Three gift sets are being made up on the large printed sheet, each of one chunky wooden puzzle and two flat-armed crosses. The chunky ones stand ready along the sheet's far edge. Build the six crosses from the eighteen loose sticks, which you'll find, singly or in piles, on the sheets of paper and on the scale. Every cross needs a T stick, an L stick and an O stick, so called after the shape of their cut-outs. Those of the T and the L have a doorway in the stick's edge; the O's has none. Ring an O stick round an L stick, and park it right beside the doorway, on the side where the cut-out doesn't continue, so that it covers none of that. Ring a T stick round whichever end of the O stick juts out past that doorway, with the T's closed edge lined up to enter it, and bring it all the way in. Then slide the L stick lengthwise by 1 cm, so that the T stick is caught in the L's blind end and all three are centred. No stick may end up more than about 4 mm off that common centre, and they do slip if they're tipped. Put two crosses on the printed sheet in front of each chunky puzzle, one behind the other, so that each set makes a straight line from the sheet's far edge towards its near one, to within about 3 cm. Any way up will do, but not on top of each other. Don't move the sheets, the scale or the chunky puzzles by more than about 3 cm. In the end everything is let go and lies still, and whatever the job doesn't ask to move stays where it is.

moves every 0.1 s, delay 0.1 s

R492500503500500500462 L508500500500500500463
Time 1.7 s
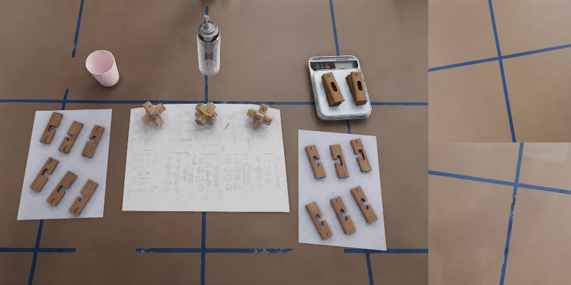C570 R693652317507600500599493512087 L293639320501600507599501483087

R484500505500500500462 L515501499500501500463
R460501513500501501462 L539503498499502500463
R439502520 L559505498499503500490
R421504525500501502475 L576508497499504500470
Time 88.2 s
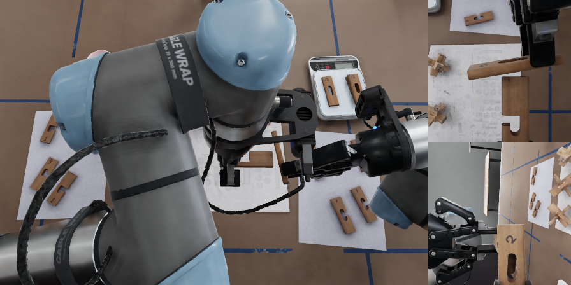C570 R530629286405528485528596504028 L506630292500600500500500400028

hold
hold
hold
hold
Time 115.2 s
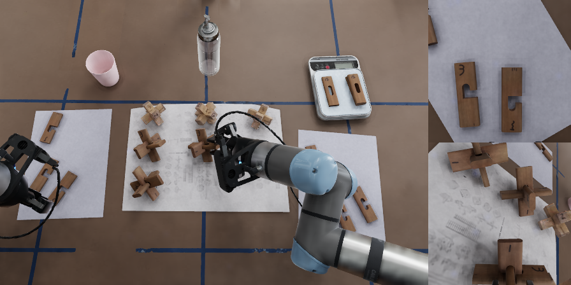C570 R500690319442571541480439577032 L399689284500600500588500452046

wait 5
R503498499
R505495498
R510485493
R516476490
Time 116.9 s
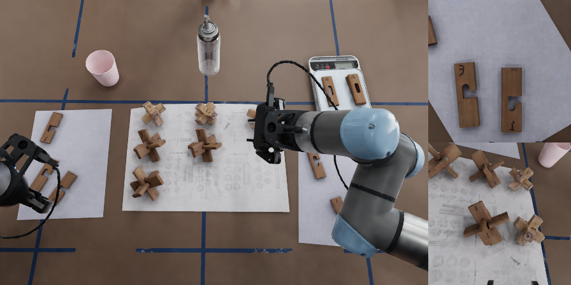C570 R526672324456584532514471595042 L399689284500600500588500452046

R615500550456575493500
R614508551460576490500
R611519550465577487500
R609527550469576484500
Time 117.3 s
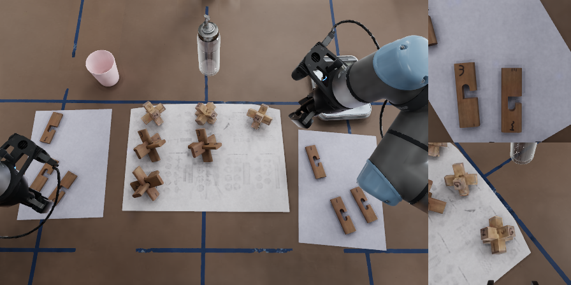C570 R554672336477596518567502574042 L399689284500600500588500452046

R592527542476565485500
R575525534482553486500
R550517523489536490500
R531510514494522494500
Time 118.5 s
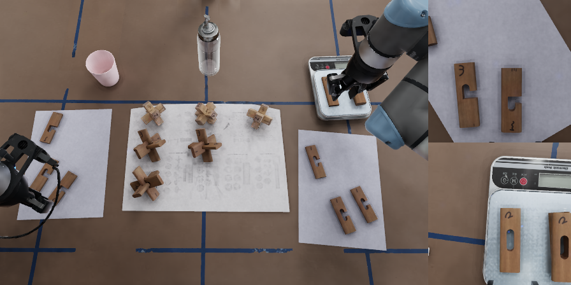C570 R583680350500600500599500511042 L399689284500600500588500452046

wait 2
R500502501 L501503501
R499504503 L501506502
R499513508 L503517505
R498522512 L505527508
R498529513 L506532508
R498535513 L506534507
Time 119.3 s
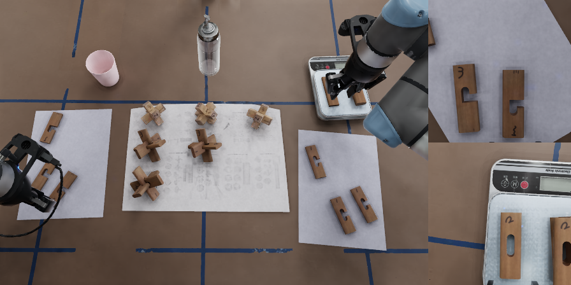C570 R583683352499600500599500512042 L399692285500600500588500452046

R498532509 L504529505
R498529506 L503523503
R499521503 L502516501
R499516501 L502510500
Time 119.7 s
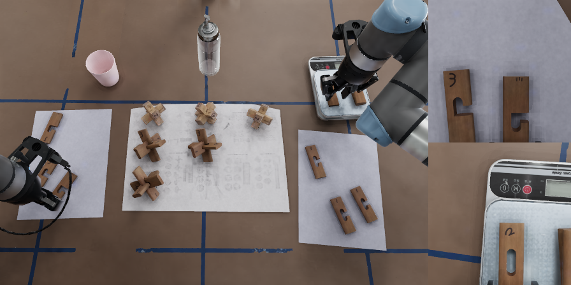C570 R582690354499600500599501512042 L400699287500600500588500452046

R499510500 L502506500
R499507499 L502503500
R499504499499501499460 L502501500500501500460
R500503499499501499460 L502500500500501500460
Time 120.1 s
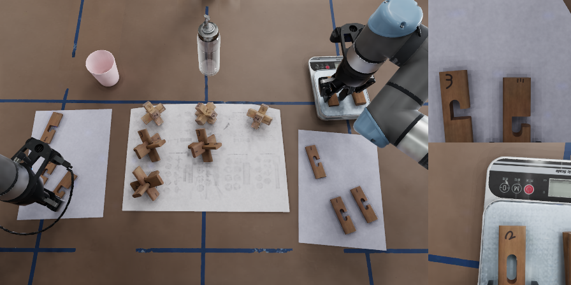C570 R582693355499600500599500512042 L400701287500600500588500452046

R500502499499501499460 L501500500500501500460
R500502498
R500502498500500500471 L500500499500500500462
R500501498500500500472 L499500500500500500471
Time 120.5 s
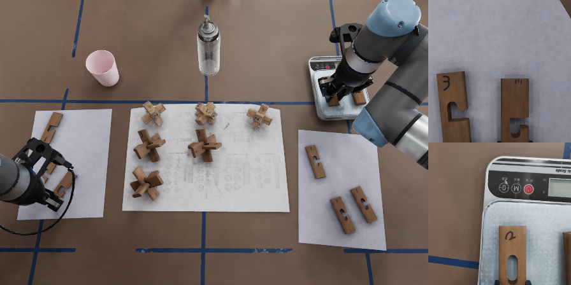C570 R582693355500600500599500511028 L401701287500600500587500451028

R500501499500500500472 L499500500500500500471
R500501499500500500472 L499500500500500500471
L500500500
L500500500
L500500500
hold
L500500500
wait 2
R500495499 L500494500
R500490499 L500489500
R495469491499499504490 L508470500500502500490
R490449484499499509490 L517453501500505500490
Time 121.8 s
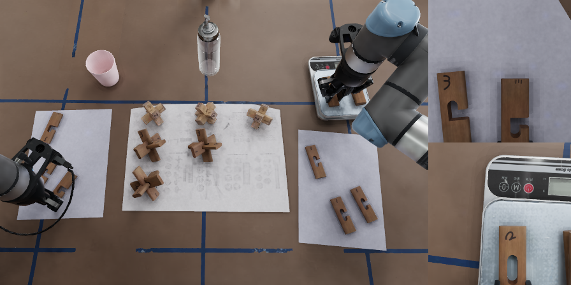C570 R582692354500600500599500511028 L401701287500600500587500451028

R477419465497499520490 L541430502500512500490
R465397446496499531490 L563412504500518500490
R455387431495499539490 L581404505500523500490
R450384421494499544490 L591401505501526500490
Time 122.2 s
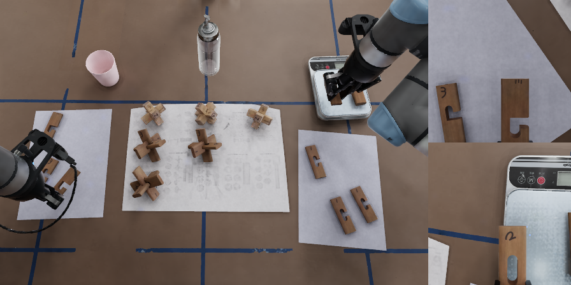C570 R577677347486599497598514511028 L409686287500600499583500444028

R447390416494498546490 L595404505501528500490
R447397413494498546490 L597408505500528500490
R448409411494498546490 L597415505500529500490
R449419410493498546490 L598421505500529500490
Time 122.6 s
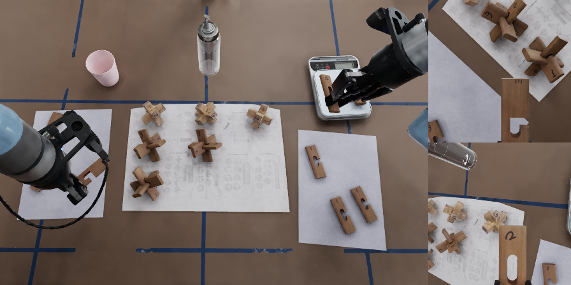C570 R563651328450586493586550510028 L432664288499600500568500427028

R450433409493497547490 L598428505500529499490
R449443407493497548490 L599434504500529499490
R448456409493497547490 L599443504500529500490
R446465411493498547490 L600449504500529500490
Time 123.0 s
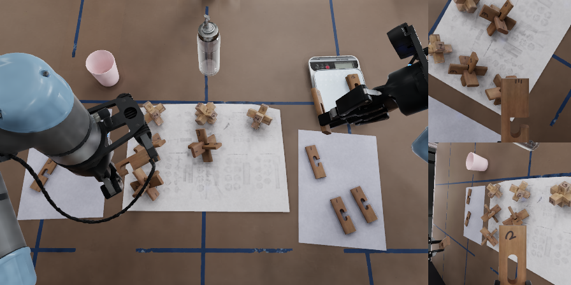C570 R550634309423564490563577508028 L456646290500600500549500413028

R446477425494498539490 L602456504500530500490
R448487442495499530490 L605461505500530500490
R459495462496499519490 L603469505500530500490
R467499477498500511490 L601475505500529500490
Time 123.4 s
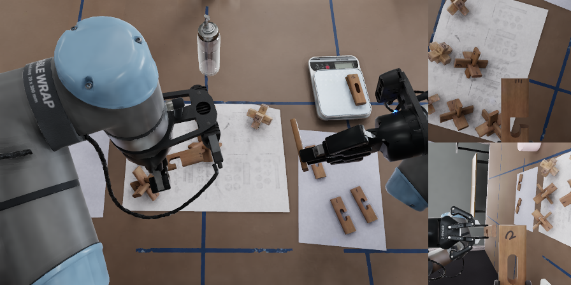C570 R537629291407535486534594505028 L480636291500600500526500403028

R479500487499500505490 L584482504500524500490
R487500494 L569488503500520500490
R494500497 L546492501500513500490
R497499499 L529495501500508500490
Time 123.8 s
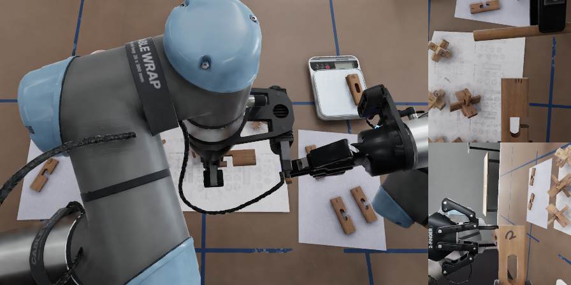C570 R531629287405528485528596503028 L501631292499600500505500400028

R499498499 L516497500500504500490
L509498500
L505498500
L503498500
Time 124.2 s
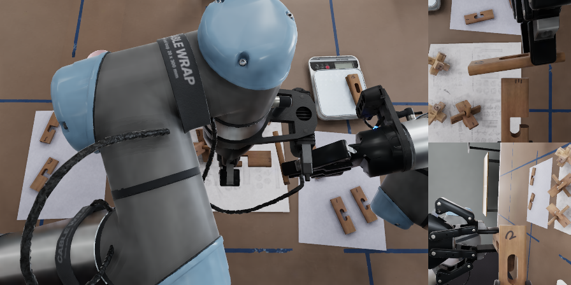C570 R530629286405528485528596503028 L506631292499600499500499400028

L502498500
hold
hold
hold
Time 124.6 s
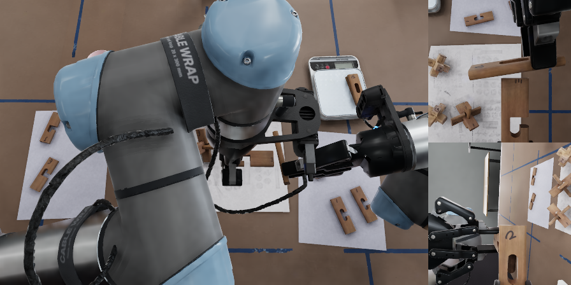C570 R530628286405528485528596504028 L506630292499600500500500400028

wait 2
R499500501
R498500501499500501490
R497500502
R495500502498500501490
R495500502
R495500501498500501490
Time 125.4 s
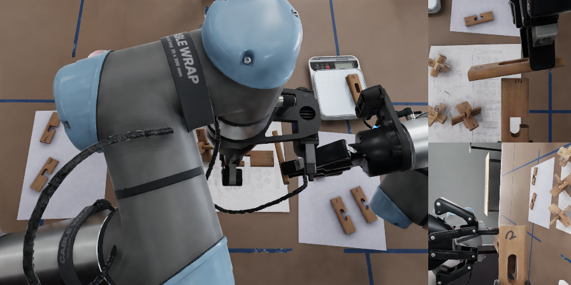C570 R530628286405527485527596503028 L506630292499600500500500400028

R496500500
R497501499
R497502498
R498503497
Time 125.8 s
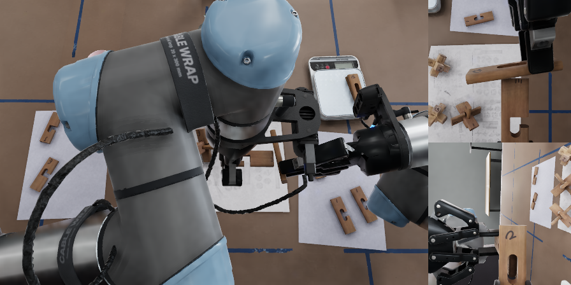C570 R529628287405527485527596502028 L506630292499600500500500400028

R498503497499500501490
R498503497499501503490
R497503498499502505490
R497503498499504507490
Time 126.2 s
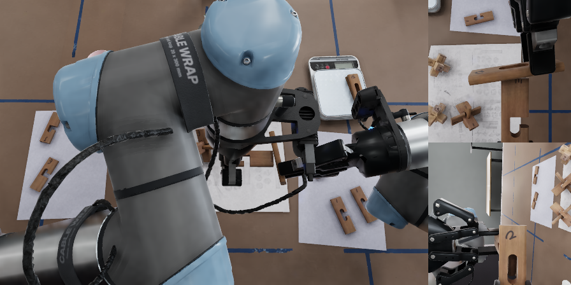C570 R528629286404525485525597502028 L506630292499600500500500400028

R497502498499505508490
R496502499499506509490
R496502499499506509490
R496502499499505509490
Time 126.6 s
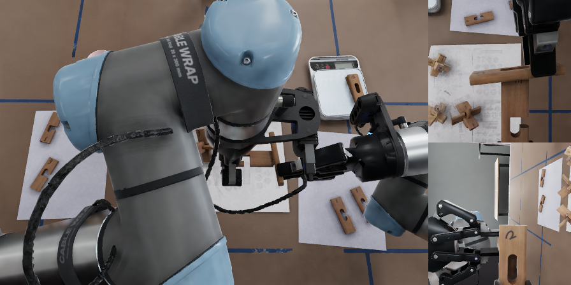C570 R528629286402519489519598500028 L506630292499600500500500400028

R497502499499504508490
R497502499499503506490
R498502499499502504490
R498502499499502502490
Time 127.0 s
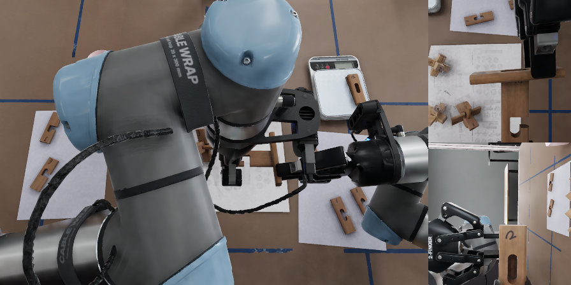C570 R527629286401512492512599499028 L506630292499600500500500400028

R498502499
R499502499
hold
hold
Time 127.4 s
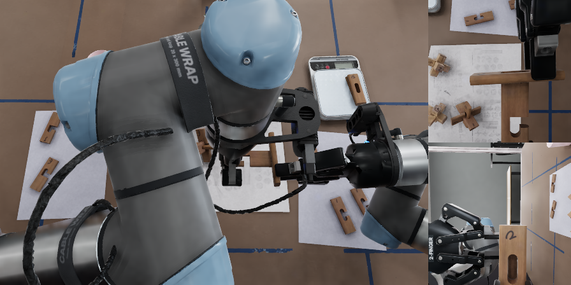C570 R527629286401511494511599498028 L506630292499600500500500400028

hold
hold
hold
hold
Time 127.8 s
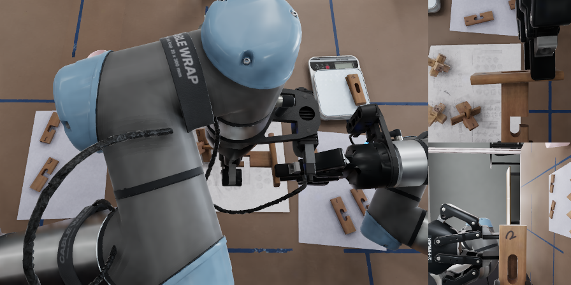C570 R527630286401511494511599498028 L506630292499600499500499400028

hold
R499499500500500503490
R498499500500502506490
R497499501500504511490
R496500501500506514490
R492500501500506514490
R489500501500505513490
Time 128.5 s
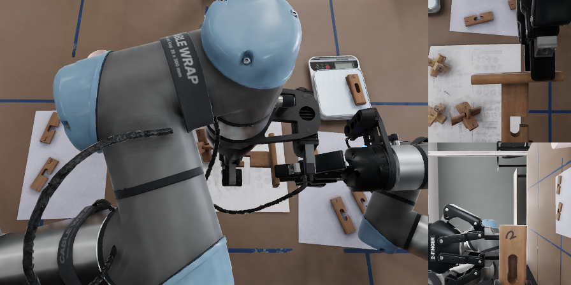C570 R526630286400504496504600498028 L506630292499600499500499400028

R484500501500504510490
R480500501500503506490
R478499501500502504490
R477499501
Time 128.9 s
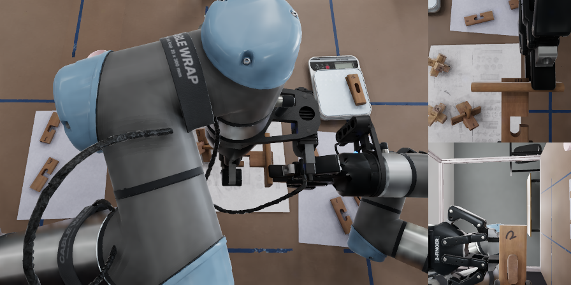C570 R523630286400495500495600498028 L506630292499600500500500400028

R480499501
R484500501
R489500501
R493500501
